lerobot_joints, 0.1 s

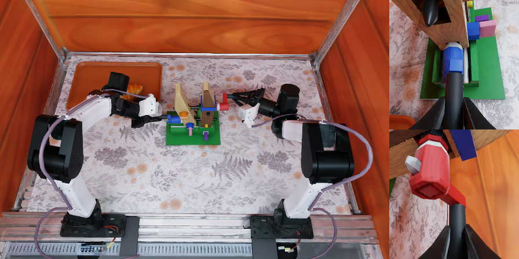R joints 2 103 46 39 -59 -88, 419 -160 163, 49 85 -17, 35 -1 94, 14. L joints -12 102 65 -29 45 72, 360 114 111, 14 -75 -65, -98 -2 -19, 15. Camera -146 5 957, 48 -2 -88, 0 -100 3
{"right_j1.pos": 1.6, "right_j2.pos": 102.6, "right_j3.pos": 45.7, "right_j4.pos": 38.7, "right_j5.pos": -58.7, "right_j6.pos": -87.8, "right_grip.pos": 16, "left_j1.pos": -11.6, "left_j2.pos": 102.1, "left_j3.pos": 65.2, "left_j4.pos": -28.5, "left_j5.pos": 44.7, "left_j6.pos": 72.1, "left_grip.pos": 16}

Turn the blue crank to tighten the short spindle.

{"right_j1.pos": 1.6, "right_j2.pos": 102.6, "right_j3.pos": 45.7, "right_j4.pos": 38.7, "right_j5.pos": -58.7, "right_j6.pos": -87.8, "right_grip.pos": 0, "left_j1.pos": -13.2, "left_j2.pos": 101.0, "left_j3.pos": 57.9, "left_j4.pos": -24.0, "left_j5.pos": 46.2, "left_j6.pos": 71.6, "left_grip.pos": 0}
